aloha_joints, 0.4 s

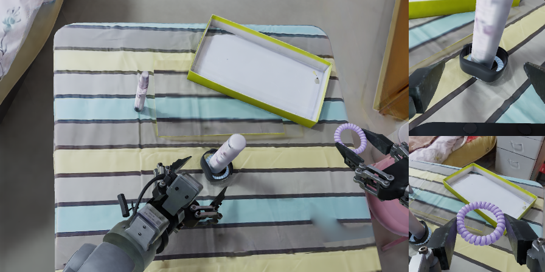R joints -101 42 22 122 32 -9 7, 370 -195 196, 78 36 -51, 43 -90 2, 53. L joints 72 -58 10 -90 -15 -5 7, 362 19 44, 63 -64 -44, -70 -71 5, 84. Camera 140 201 850, 34 -21 -92, -8 -98 19
[1.257, -1.008, 0.174, -1.573, -0.269, -0.085, 0.124, 0.95, -1.765, 0.726, 0.388, 2.127, 0.567, -0.159, 0.123, 0.60]

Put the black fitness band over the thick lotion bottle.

[1.360, -0.862, 0.109, -1.676, -0.337, -0.134, 0.138, 0.95, -1.537, 0.892, 0.109, 2.126, 0.401, -0.318, 0.203, 0.48]
